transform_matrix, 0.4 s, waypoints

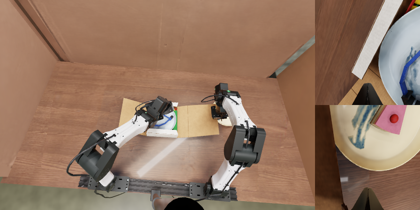R 382 -324 100, 2 -36 -93, 2 -93 36, 0. L 395 49 129, 65 -6 -76, -70 -42 -57, 0. Camera 17 28 932, 44 2 -90, 8 -100 2
right matrix: 1.000 0.019 0.019 0.382 0.025 -0.932 -0.361 -0.324 0.011 0.362 -0.932 0.100; gripper: 0.000
left matrix: 0.283 -0.703 0.652 0.395 -0.904 -0.422 -0.062 0.049 0.319 -0.572 -0.756 0.129; gripper: 0.000

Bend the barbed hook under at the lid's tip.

right matrix: 1.000 0.023 -0.001 0.374 0.021 -0.933 -0.360 -0.300 -0.009 0.360 -0.933 0.094
left matrix: 0.515 -0.662 0.545 0.391 -0.690 -0.697 -0.196 0.099 0.509 -0.275 -0.816 0.139
